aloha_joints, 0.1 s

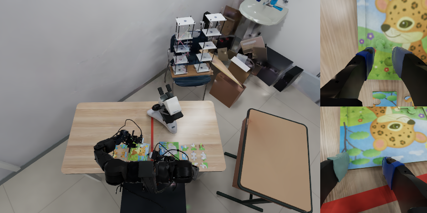R joints 11 24 -67 58 7 15 28, 179 41 15, 25 84 -49, 96 -28 1, 40. L joints -52 -37 87 64 -17 -44 11, 271 119 37, -4 -35 -94, -99 13 0, 21. Camera -155 -47 1329, 51 -1 -86, 0 -100 1
[-0.912, -0.643, 1.519, 1.113, -0.301, -0.772, 0.200, 0.21, 0.200, 0.412, -1.163, 1.014, 0.124, 0.263, 0.487, 0.39]

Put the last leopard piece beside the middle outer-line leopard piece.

[-0.922, -0.621, 1.542, 1.088, -0.290, -0.767, 0.191, 0.21, 0.190, 0.429, -1.176, 0.998, 0.114, 0.263, 0.427, 0.39]
